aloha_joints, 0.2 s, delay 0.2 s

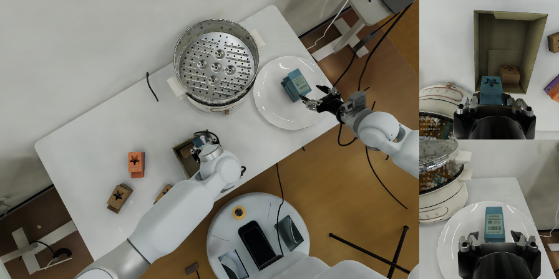R joints -85 25 29 108 75 -26 21, 476 -427 132, 71 -2 -70, -4 -100 -1, 72. L joints -27 -67 79 -98 32 -7 66, 515 14 160, 38 -3 -92, 5 100 -1, 46. Camera 406 39 1059, 11 -6 -99, -52 -86 -1
[-0.465, -1.171, 1.378, -1.704, 0.560, -0.114, 1.149, 0.51, -1.483, 0.437, 0.512, 1.890, 1.307, -0.447, 0.368, 0.79]

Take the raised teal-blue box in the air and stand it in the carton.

[-0.355, -1.220, 1.441, -1.585, 0.653, -0.090, 1.051, 0.47, -1.483, 0.437, 0.512, 1.890, 1.308, -0.447, 0.368, 0.79]
